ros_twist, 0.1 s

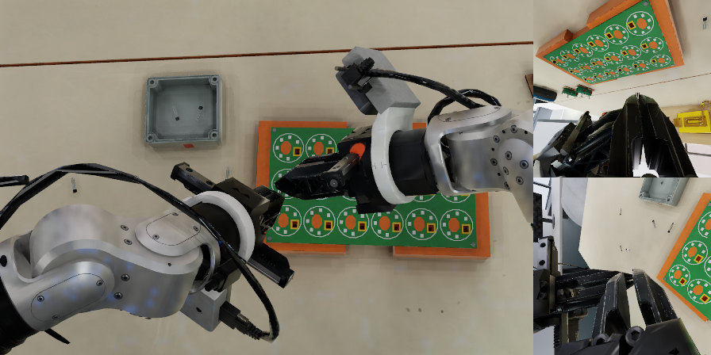R 311 17 128, 2 86 -51, 57 -43 -71, 9. L 297 32 119, 44 -38 -81, 55 83 -9, 2. Camera 163 -12 690, 26 9 -96, 1 -100 -8

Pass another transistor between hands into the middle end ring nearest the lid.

right_twist: {linear: {x: 0.000, y: 0.000, z: 0.000}, angular: {x: 0.00, y: 0.00, z: 0.00}}
right_gripper: {position: 0.010}
left_twist: {linear: {x: 0.000, y: 0.000, z: 0.000}, angular: {x: 0.00, y: 0.00, z: 0.00}}
left_gripper: {position: 0.000}
